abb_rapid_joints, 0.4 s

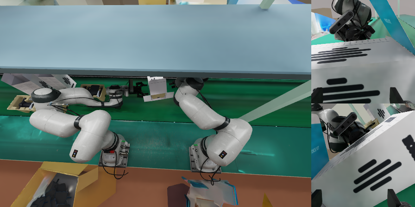R joints -136 -86 118 -93 125 42 -112, 530 -86 71, -31 94 -11, 79 20 -59, 89. L joints -103 -82 119 -138 -25 159 142, 479 120 75, 20 -96 -18, -98 -19 -10, 89. Camera -100 -1 923, 46 4 -89, 5 -100 -2
T_ROB_R: MoveAbsJ [-135.9,-85.7,118.2,-93.2,124.6,42.0,-111.7], vmax, fine, tool0;
T_ROB_R: g_MoveTo 88.9;
T_ROB_L: MoveAbsJ [-102.9,-82.3,119.0,-138.0,-25.0,159.5,142.2], vmax, fine, tool0;
T_ROB_L: g_MoveTo 89.0;

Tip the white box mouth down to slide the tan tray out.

T_ROB_R: MoveAbsJ [-125.8,-94.7,111.4,-96.7,142.6,37.1,-103.3], vmax, fine, tool0;
T_ROB_R: g_MoveTo 88.7;
T_ROB_L: g_MoveTo 89.2;
